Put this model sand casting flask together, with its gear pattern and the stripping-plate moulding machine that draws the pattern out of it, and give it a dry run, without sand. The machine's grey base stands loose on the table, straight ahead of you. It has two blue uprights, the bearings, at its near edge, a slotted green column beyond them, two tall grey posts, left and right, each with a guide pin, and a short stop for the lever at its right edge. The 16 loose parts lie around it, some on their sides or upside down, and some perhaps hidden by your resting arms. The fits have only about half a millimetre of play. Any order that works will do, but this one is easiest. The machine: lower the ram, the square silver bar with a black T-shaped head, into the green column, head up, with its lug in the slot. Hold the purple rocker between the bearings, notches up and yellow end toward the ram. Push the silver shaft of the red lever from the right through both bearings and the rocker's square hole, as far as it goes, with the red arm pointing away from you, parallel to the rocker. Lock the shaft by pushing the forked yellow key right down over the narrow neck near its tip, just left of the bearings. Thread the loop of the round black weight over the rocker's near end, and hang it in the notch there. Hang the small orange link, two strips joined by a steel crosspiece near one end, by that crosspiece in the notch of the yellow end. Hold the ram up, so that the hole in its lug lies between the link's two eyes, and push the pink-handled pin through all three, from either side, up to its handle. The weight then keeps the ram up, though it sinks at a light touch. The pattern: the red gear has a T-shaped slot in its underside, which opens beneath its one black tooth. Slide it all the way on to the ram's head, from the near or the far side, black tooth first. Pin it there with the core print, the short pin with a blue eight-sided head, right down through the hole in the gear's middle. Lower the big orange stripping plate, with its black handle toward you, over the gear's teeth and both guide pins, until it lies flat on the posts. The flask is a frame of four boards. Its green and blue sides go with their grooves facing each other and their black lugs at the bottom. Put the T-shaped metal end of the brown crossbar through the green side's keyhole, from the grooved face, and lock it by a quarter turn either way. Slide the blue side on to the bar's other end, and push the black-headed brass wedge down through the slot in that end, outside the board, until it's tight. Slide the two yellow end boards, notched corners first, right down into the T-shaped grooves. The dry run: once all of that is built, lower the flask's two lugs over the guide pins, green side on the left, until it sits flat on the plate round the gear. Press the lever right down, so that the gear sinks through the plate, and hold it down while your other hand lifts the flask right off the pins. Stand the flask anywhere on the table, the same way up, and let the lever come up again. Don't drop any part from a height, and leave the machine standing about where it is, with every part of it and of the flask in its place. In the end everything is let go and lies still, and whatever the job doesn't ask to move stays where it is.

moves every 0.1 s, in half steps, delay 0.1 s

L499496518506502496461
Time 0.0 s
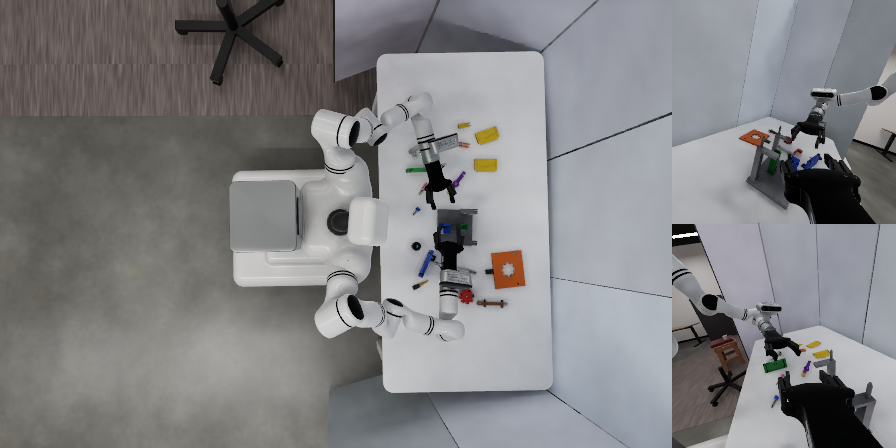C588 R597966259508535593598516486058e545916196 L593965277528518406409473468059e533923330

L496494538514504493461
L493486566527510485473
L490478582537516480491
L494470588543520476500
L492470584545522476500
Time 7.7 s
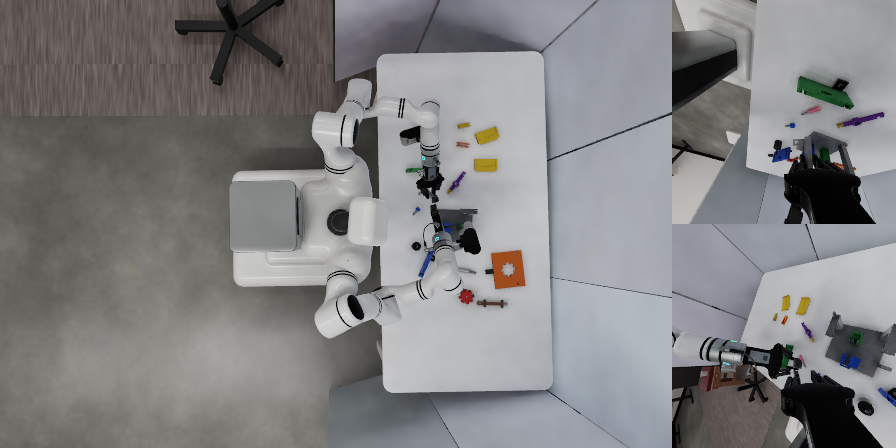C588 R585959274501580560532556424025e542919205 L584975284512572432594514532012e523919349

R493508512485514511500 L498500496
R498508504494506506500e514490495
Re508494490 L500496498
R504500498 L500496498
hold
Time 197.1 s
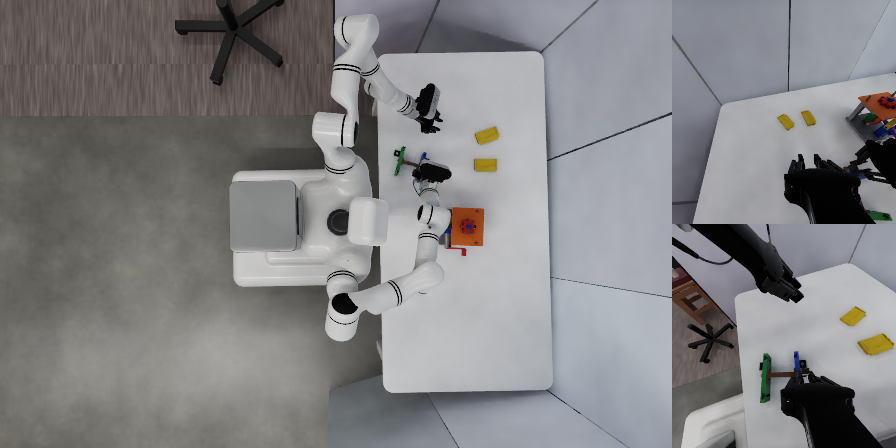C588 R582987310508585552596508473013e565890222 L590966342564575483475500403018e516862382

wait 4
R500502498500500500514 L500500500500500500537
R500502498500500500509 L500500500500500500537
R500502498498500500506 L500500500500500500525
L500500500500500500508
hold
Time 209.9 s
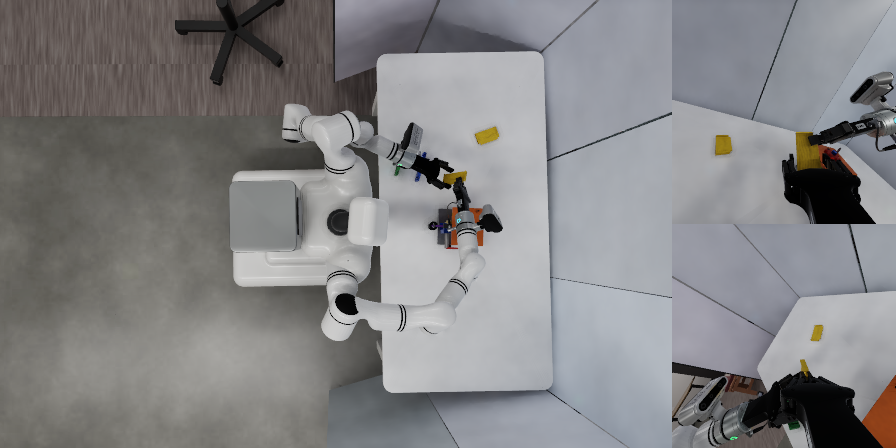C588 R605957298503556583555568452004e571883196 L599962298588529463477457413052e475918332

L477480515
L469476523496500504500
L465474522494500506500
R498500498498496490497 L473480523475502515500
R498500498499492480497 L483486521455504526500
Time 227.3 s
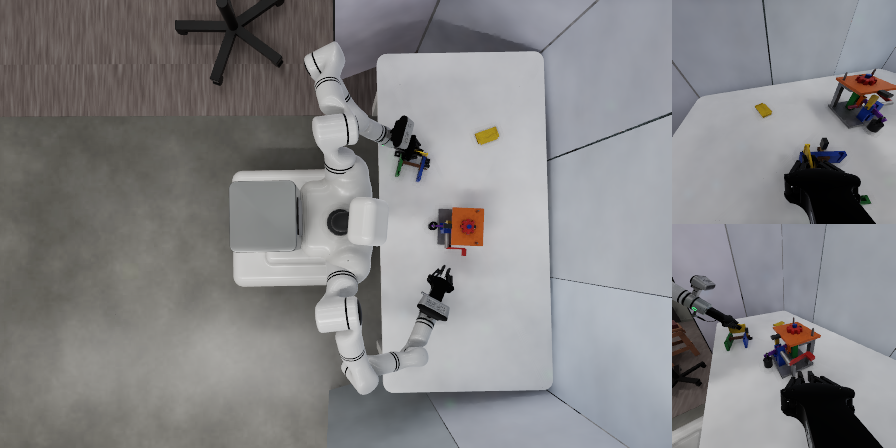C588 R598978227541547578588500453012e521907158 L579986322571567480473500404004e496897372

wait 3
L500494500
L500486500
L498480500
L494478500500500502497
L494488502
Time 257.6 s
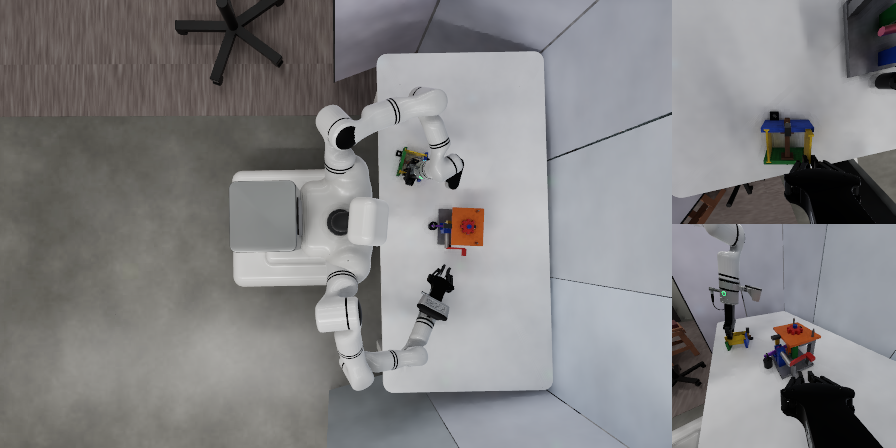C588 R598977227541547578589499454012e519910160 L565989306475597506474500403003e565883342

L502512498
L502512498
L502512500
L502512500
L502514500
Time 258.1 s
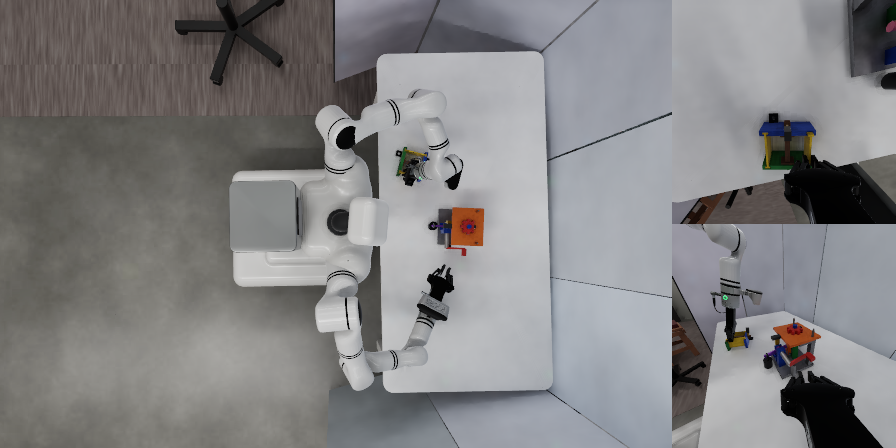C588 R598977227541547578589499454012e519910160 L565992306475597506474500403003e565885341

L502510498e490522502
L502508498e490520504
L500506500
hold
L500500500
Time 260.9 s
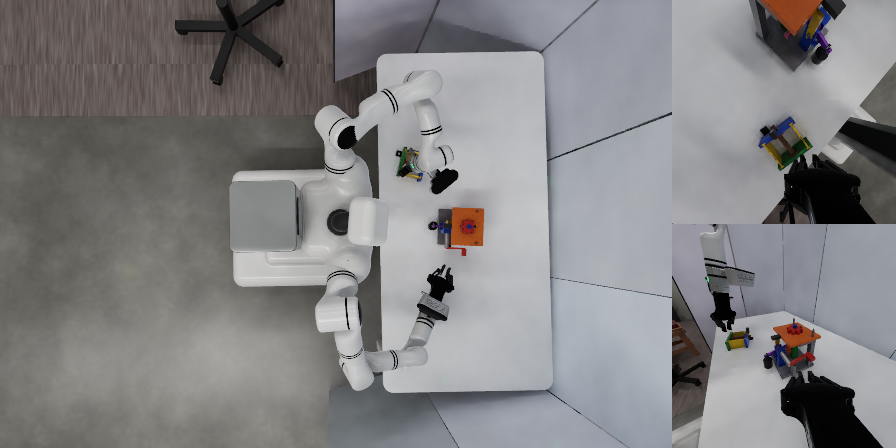C588 R598977227541547578589499454012e519910160 L564980311486599504415490448012e560878354

L499500530488572489500
L497504530491574488500
L497512526492568490500
L499518522494562490500
L499520514498544492500e479516517
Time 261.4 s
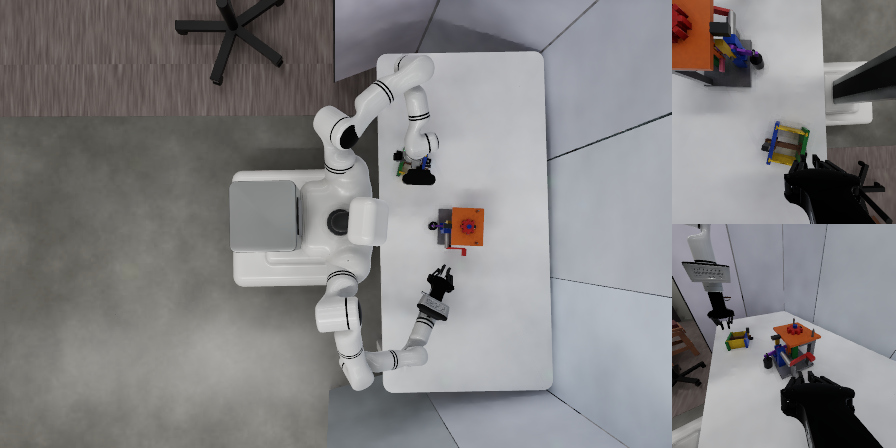C588 R598977227541547578589499454012e519910160 L563982317498600500401498513012e555875362

L498518508498528496500e483524511
L498510500498512498500
hold
hold
hold
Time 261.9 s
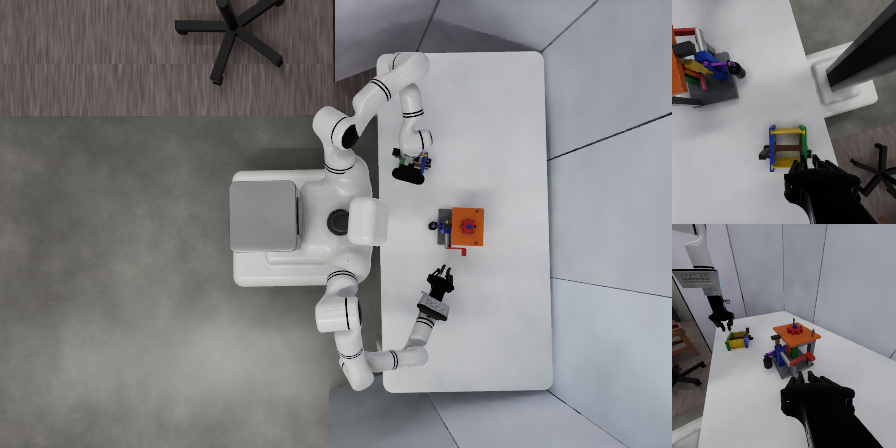C588 R598977227541547578589499454012e519910160 L563984318500600500403500526012e552878364

hold
L497510488500500500506
L493520476500500502506
L491526470500500502505
L495524472
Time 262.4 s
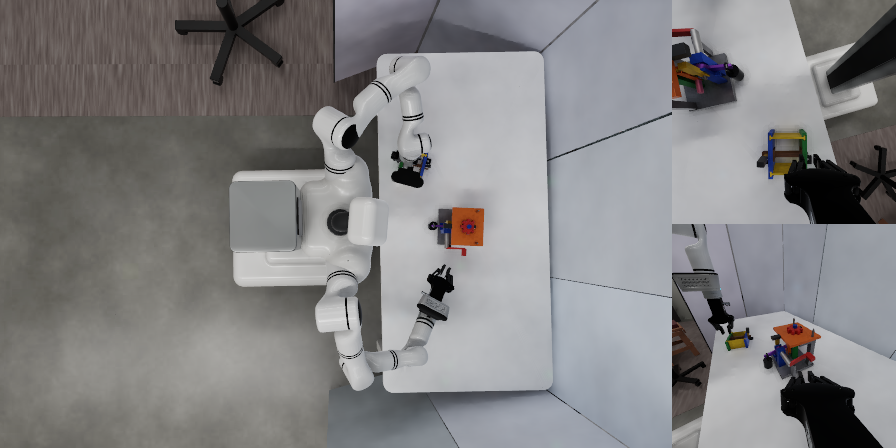C588 R598977227541547578589499454012e519910160 L562987314499600500403500525017e553881362

L493520476
L497512486e496526490
L500512494e492526496
L500516498
L500516498
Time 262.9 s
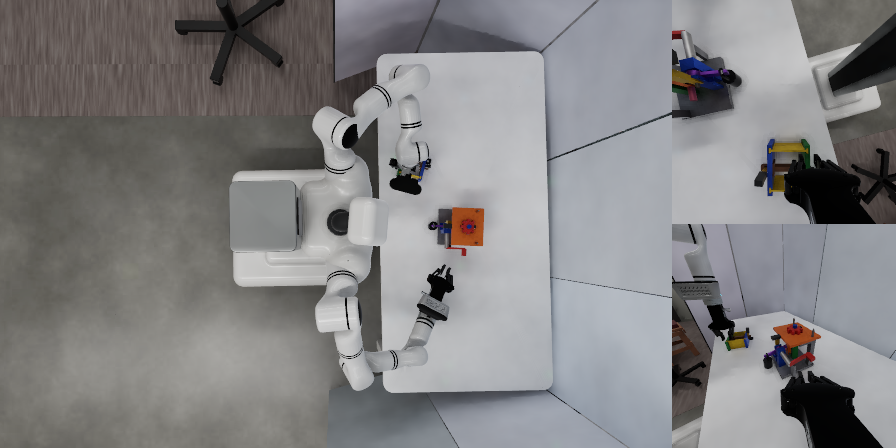C588 R598977227541547578589499454012e519910160 L562991310500600500403500525017e553887359

L500514498
L498512500
L498512500
L500514500
L500512500e490518500
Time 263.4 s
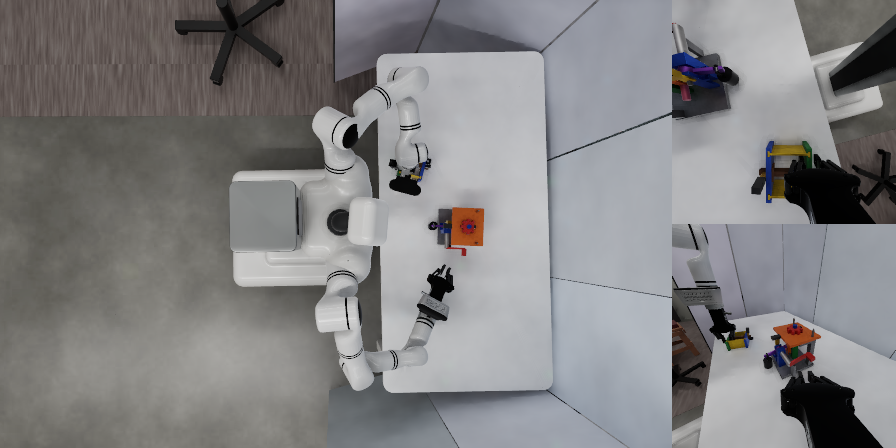C588 R598977227541547578589499454012e519910160 L562994310500600500403500525017e553890358

L498506500e490516500
hold
hold
hold
hold
R500500500500500500488 L502500502500502500483
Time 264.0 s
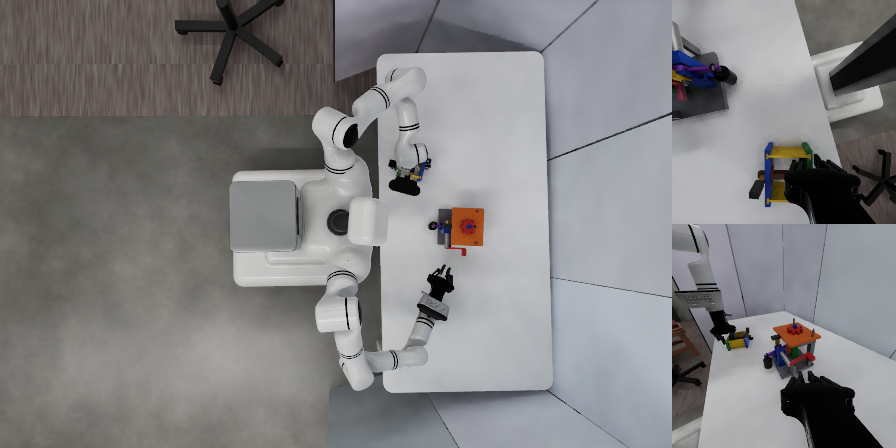C588 R598977227541547578589499454012e519910160 L561995310499600500403499525017e551892358

R500500500500500500488 L502500500500502500483
L500500500500500500491
L500500502500500500491
L500500500500500500491
hold
R510492508496500504500 L500482500
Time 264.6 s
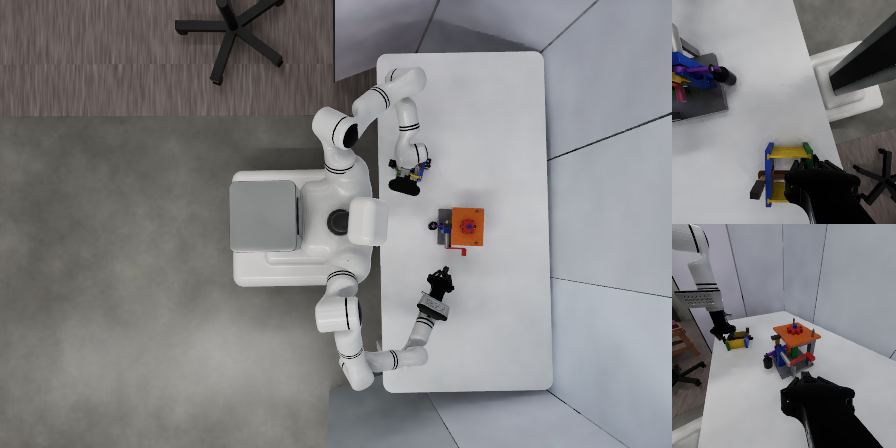C588 R598977227541547578589499454000e520909160 L561995310499600500403499526010e552891358

R521484517492502506500 L500464500
R543474532484502505500 L508440498502508498491
R558474543476502509500 L512426497502516498491
R568474547472500509500 L531406479500530498491
R570480543470498507500 L546392466500542500491
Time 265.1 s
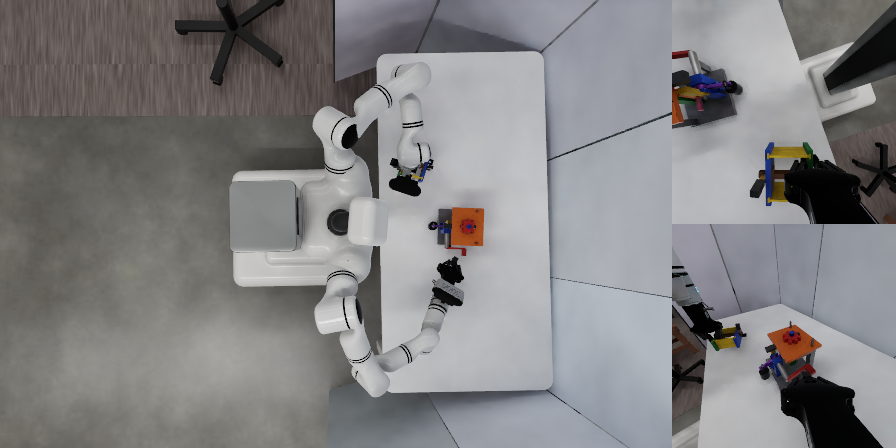C588 R606974236538560571586504450000e530902157 L562982309499600500406499534010e555884358

R551498528476496501500 L562394449500546498491e546442458
R531514515484496497500 L569402445500548498491e542454448
R510532502492500502500 L571412435500552500491
R504528504 L575418429500552500491
R498518502e492522510 L582428424500554500491
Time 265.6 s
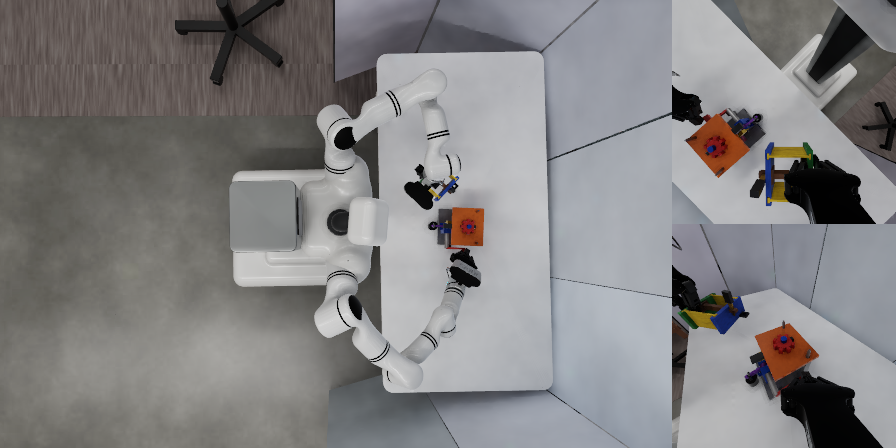C588 R614976241536571561587499450000e548892160 L579957295499600500430499572010e566869345

R496506500 L584436420500556500491
L582454420498556500491
L578468419498558500491
L567496429500554500491
L559520433500552500491
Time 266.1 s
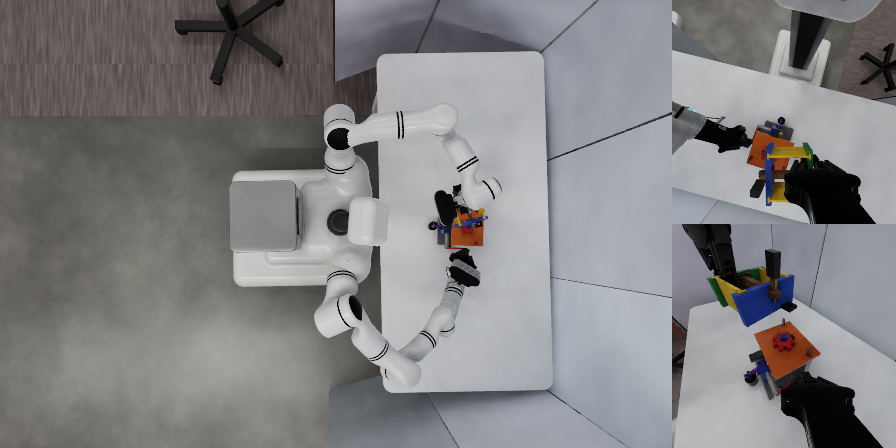C588 R614978241536571561587500450000e548894161 L601945277499600500478500597010e572863322

L538548458500540500491
L517564477502526500491
L502556492502514500491
L500540494
L500520498
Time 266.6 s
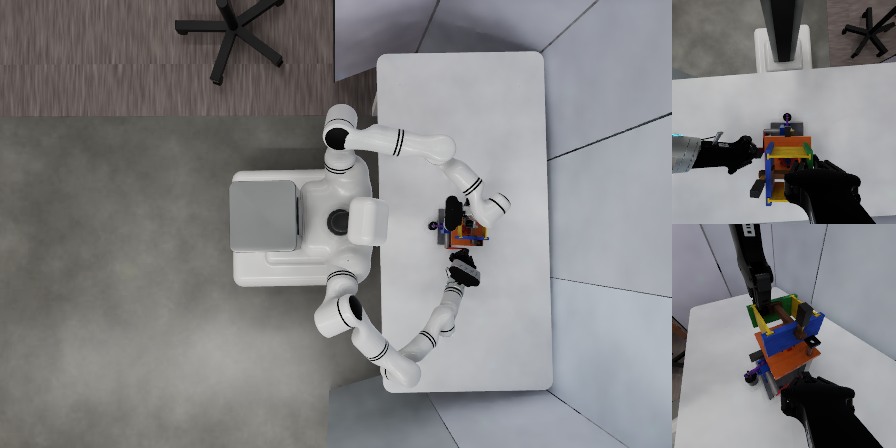C588 R614978241535571561587500450000e547894161 L608956269499600500504500600010e571868306

L500508502
hold
hold
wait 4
L500500500496500500491
L502502500494500500491
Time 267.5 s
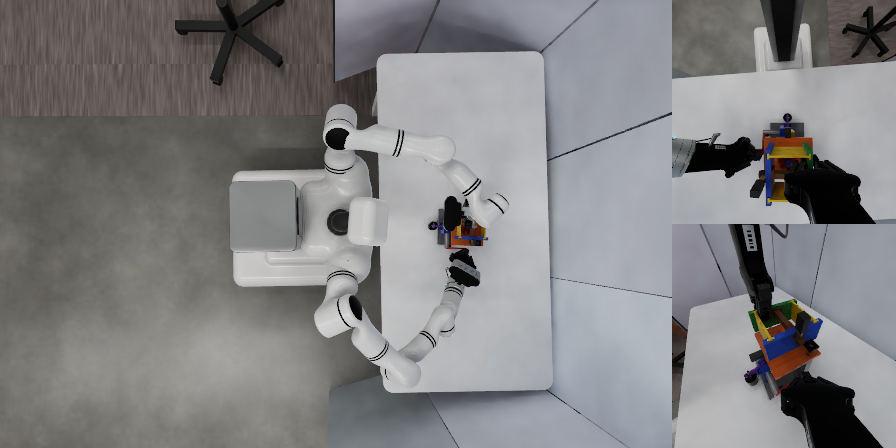C588 R614978241535571561587500450000e547894161 L608958269500600500505500600010e571870306

L502502502
hold
L498504496
L498506496
L498510498
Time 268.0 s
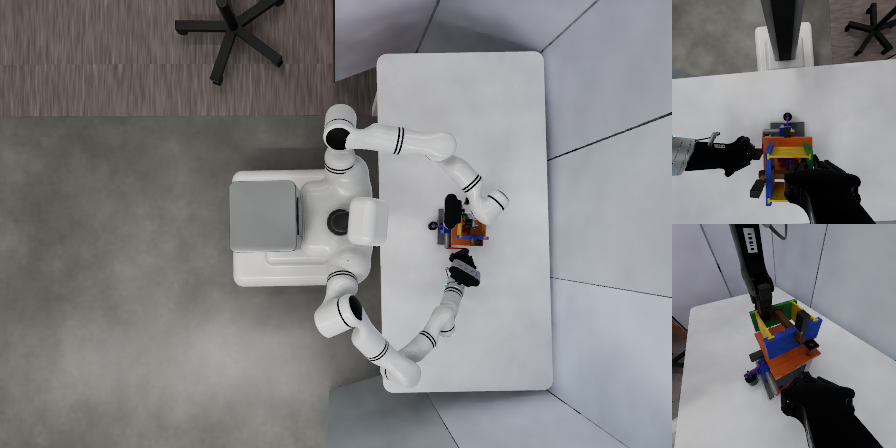C588 R614978241535571561587500450000e547894161 L608959269500600498505502600010e571870308

L498510498
L496512498
L498514498
L498510500
L498510500
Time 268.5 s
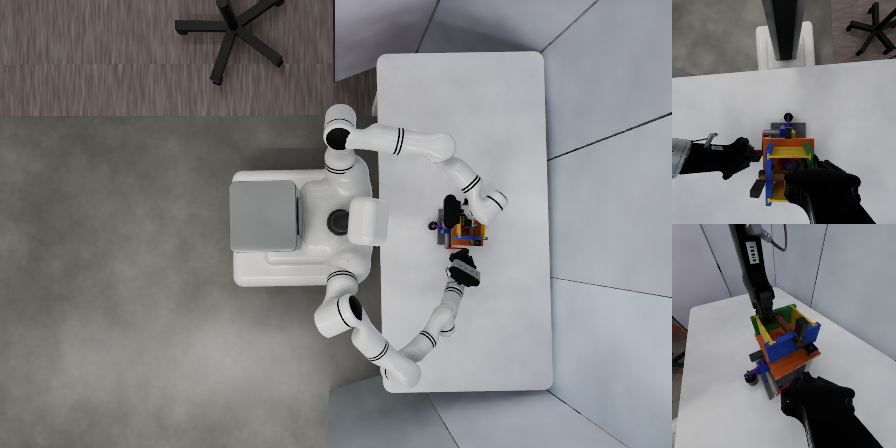C588 R614978241535571561587500450000e547894161 L608961269499600498504502600010e571872308

L498512500
L500514500
L500514500
L498514500
L498510500
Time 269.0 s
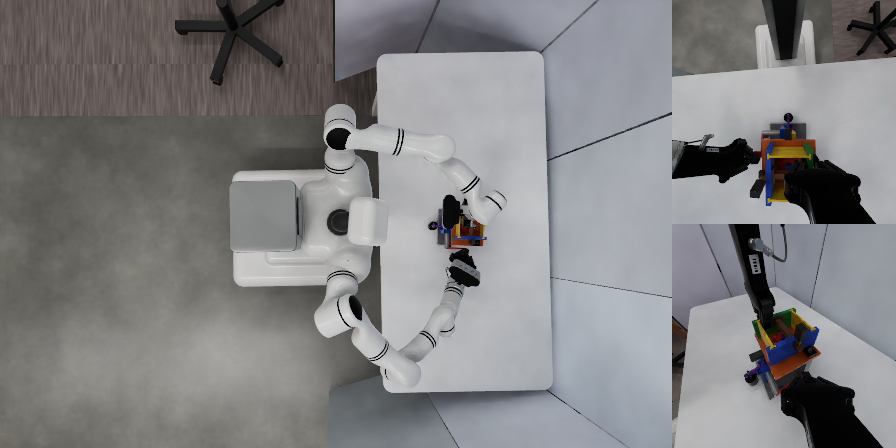C588 R614978241535571561587500450000e547894161 L608964269499600498504502600010e571873307

L500508500
L500506500
L498504500
hold
hold
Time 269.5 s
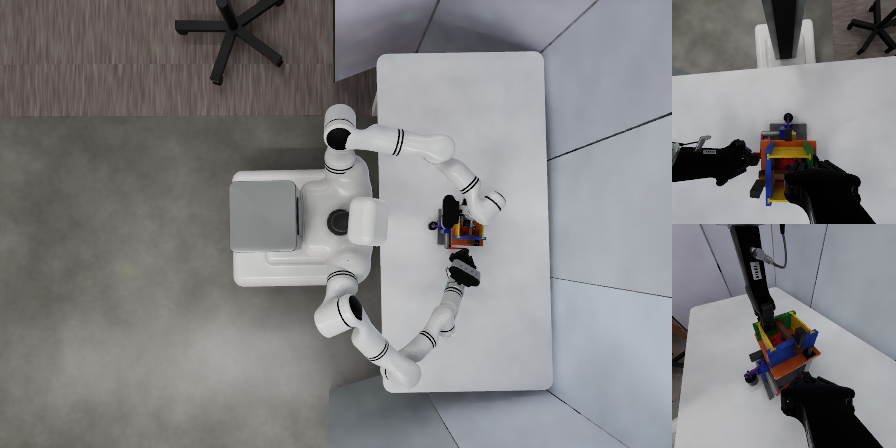C588 R614978241535571561587500450000e547894161 L608966269499600498504502600010e571874307

hold
hold
L500502498500500500514
L500502498500500500509
L498500498500502500506
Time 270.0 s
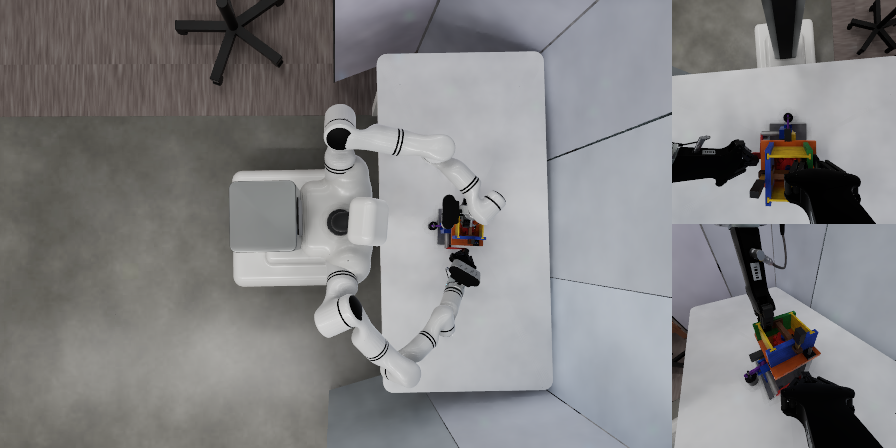C588 R614978241535571561587500450000e547894161 L608966269499600498504502600014e571874307

hold
hold
hold
R502506500
R502510500
R500514502
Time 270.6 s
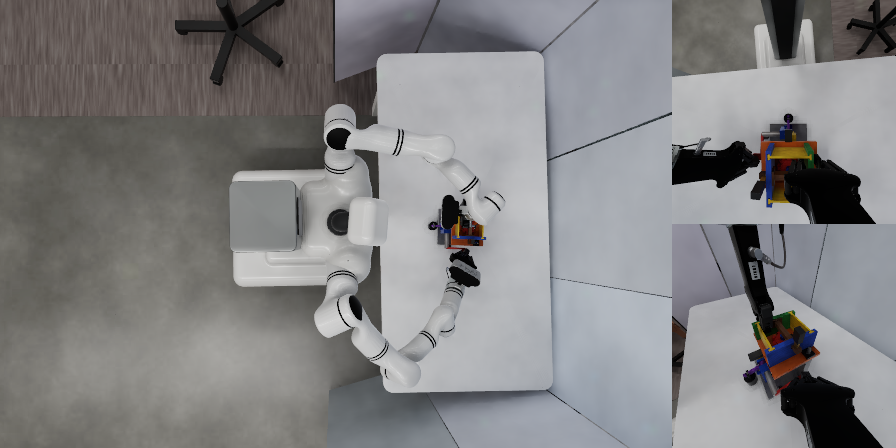C588 R615978241536571561587500450000e547895161 L607966269499600498505502600018e571874307

R498514502
R498512502
R498512502
R498514502
R498516502
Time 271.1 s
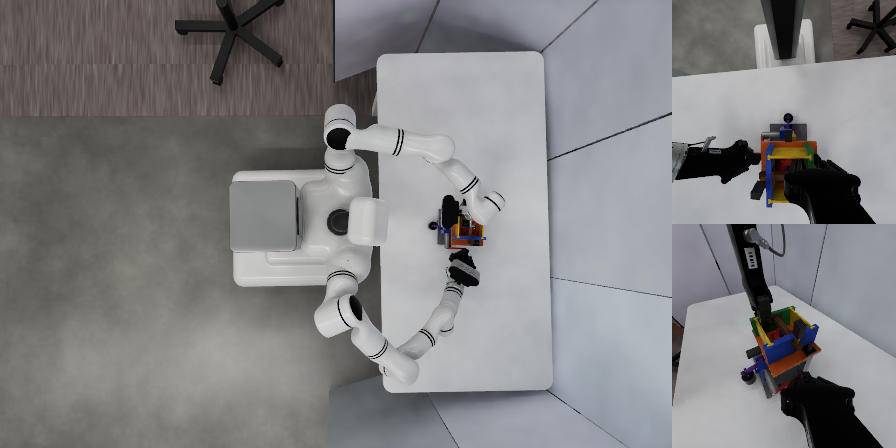C588 R615981241536571561587499450000e547898163 L608966269499600498505502600018e571874307

R498514502
R498512502
R498514502
R496516502
R496510502
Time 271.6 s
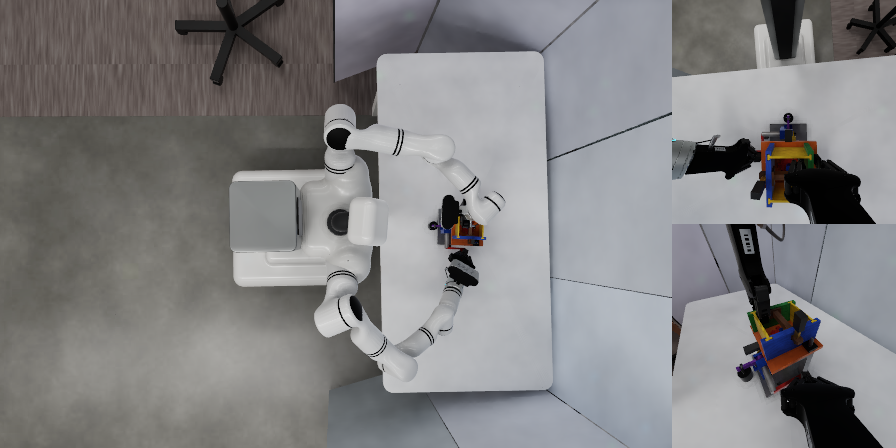C588 R615985241536571561587499450000e546900165 L608966269499600498505502600018e571874307

R498508502
R498510502
R498512502
R498510502
R496510502
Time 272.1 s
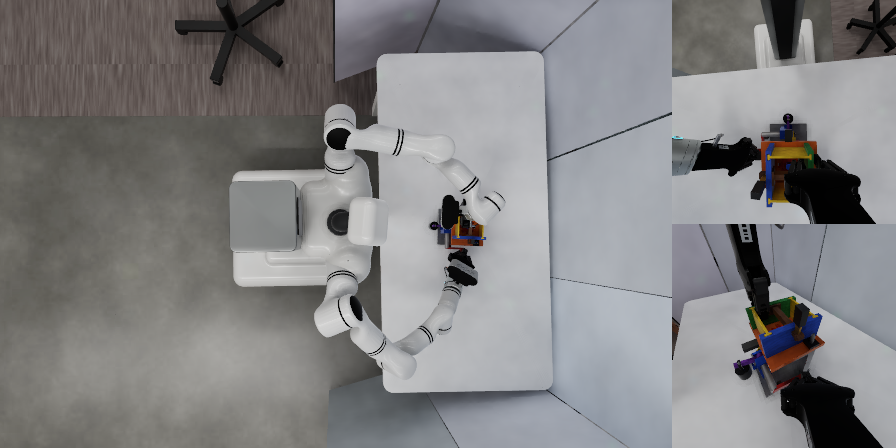C588 R615987241536570561587499450000e545902166 L608966269499600498505502600018e571874307

R494512500
R494512500
R492510500
R500500500500500500500
hold
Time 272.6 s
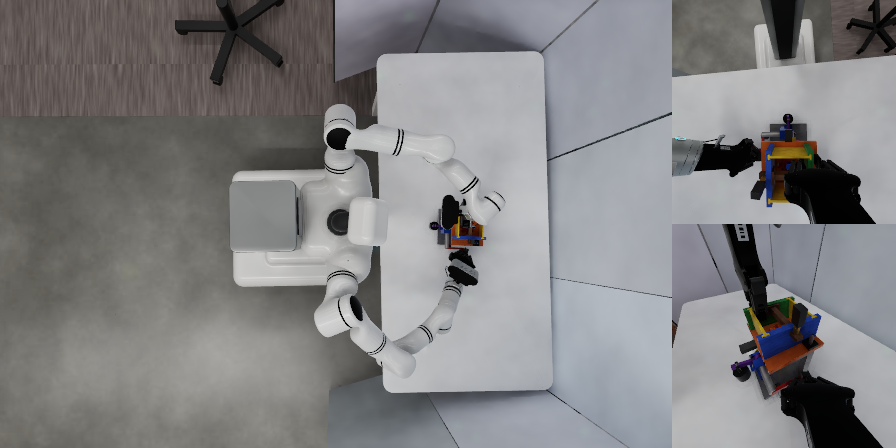C588 R616987241537570562586499449000e545903167 L608966269499600498505502600018e571874307

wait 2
L500500500500500500482
L500500500500500500482
L500500500500500500491
L500500500500500500491
L500500500500500500491
L500488500
L500478500
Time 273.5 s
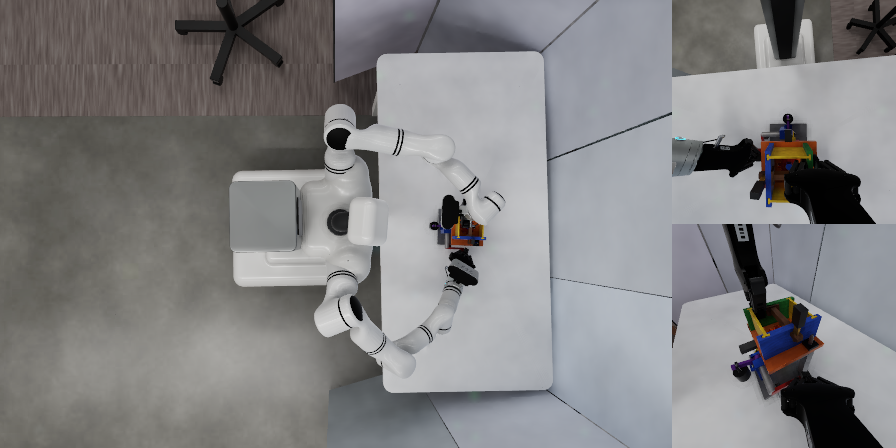C588 R616987241537570562586499449000e545903167 L608965269500600498506502600010e571873307

L500470498
L500466498
L500464498
L500464498
L494450504
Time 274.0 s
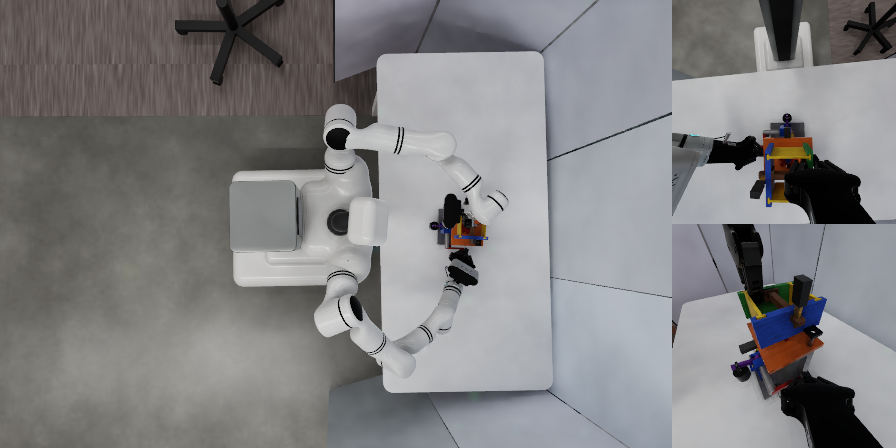C588 R616987241537570562586499449000e545903167 L608958269500600499506501600010e572869310

L490434510
L472424537500496500491
L453420560
L440460585
L434498595500496500491
